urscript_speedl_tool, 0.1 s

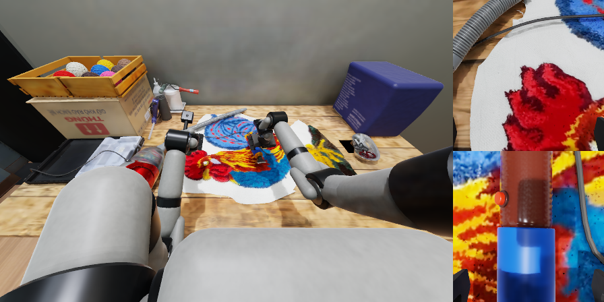R 164 542 558, -8 93 36, 98 0 20, 76. L -171 438 499, -12 64 76, 98 19 0, 89. Base. Camera 627, 0 71 70, 100 0 0

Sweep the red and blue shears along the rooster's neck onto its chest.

speedl(in_tool([-0.018, 0.026, 0.050, -0.04, -0.02, 0.02]), a=5) # right
rq_move(38) # right
speedl(in_tool([0.000, 0.000, 0.000, 0.00, 0.00, 0.00]), a=5) # left
rq_move(2) # left
set_base([0.000, 0.000, 0.00])
